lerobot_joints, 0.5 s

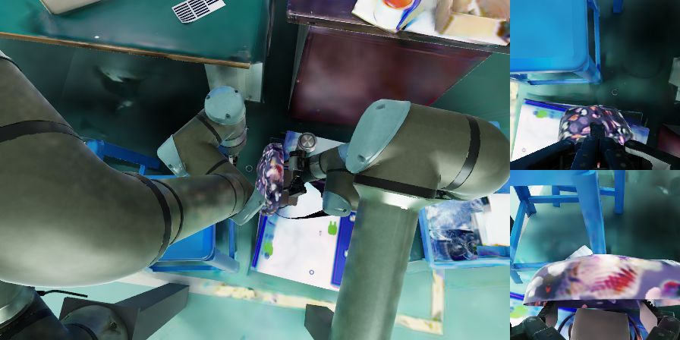R joints 85 -16 106 -174 -59 78, 491 -68 436, -6 53 -85, 99 11 0, 87. L joints 52 -50 118 -158 -91 47, 486 92 649, 0 0 -100, 99 11 0, 1. Camera 230 1 1530, 24 3 -97, 14 -99 1
{"right_j1.pos": 85.5, "right_j2.pos": -15.7, "right_j3.pos": 106.2, "right_j4.pos": -174.0, "right_j5.pos": -58.9, "right_j6.pos": 78.3, "right_grip.pos": 99, "left_j1.pos": 52.0, "left_j2.pos": -50.3, "left_j3.pos": 118.4, "left_j4.pos": -158.3, "left_j5.pos": -90.7, "left_j6.pos": 46.7, "left_grip.pos": 1}

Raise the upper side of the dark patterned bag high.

{"right_j1.pos": 86.8, "right_j2.pos": -24.6, "right_j3.pos": 111.5, "right_j4.pos": -172.7, "right_j5.pos": -66.8, "right_j6.pos": 80.6, "right_grip.pos": 100, "left_j1.pos": 52.0, "left_j2.pos": -50.3, "left_j3.pos": 118.4, "left_j4.pos": -158.3, "left_j5.pos": -90.7, "left_j6.pos": 46.7, "left_grip.pos": 0}
